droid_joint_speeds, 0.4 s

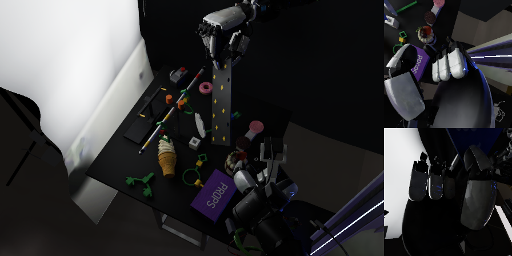R joints -13 -45 65 -62 38 25, 418 -100 250, -41 83 -38, -78 -53 -32, 2, tips 36 84 67, 38 57 71, 22 74 7, 37 72 -7, 50 71 -23. L joints 18 -30 30 -36 61 -113, 280 94 147, 75 -39 -53, -66 -40 -64, 16, tips 25 -91 76, 25 -49 77, 19 -76 9, 34 -74 0, 49 -77 -18. Camera 273 443 832, 21 -50 -84, -92 -40 0

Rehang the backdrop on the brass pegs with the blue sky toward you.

[-0.08, 0.11, 0.14, 0.42, -0.08, 0.24, 1.00, 0.000, 0.000, 0.000, 0.000, 0.000, 0.000, 0.000, 0.000, 0.000, 0.000, 0.000, 0.000, 0.000, 0.000, 0.000, 0.06, 0.04, -0.07, 0.59, -0.12, 0.20, 0.78, 0.000, 0.000, 0.000, 0.000, 0.000, 0.000, 0.000, 0.000, 0.000, 0.000, 0.000, 0.000, 0.000, 0.000, 0.000]
